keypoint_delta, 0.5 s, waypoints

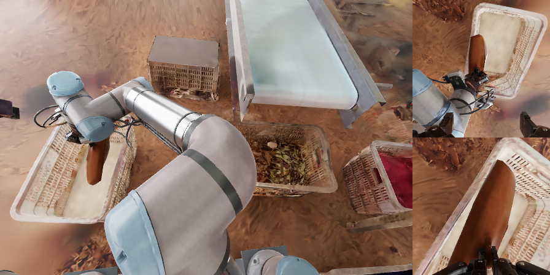R -399 677 365, -20 98 -2, -85 -19 -49, 9. L -411 339 238, -5 87 48, -99 2 -13, 88. Camera 1102, 6 86 51, 100 -6 0

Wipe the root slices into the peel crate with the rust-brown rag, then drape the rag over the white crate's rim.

R513544500492498496507501504 L500500500496500499504500501
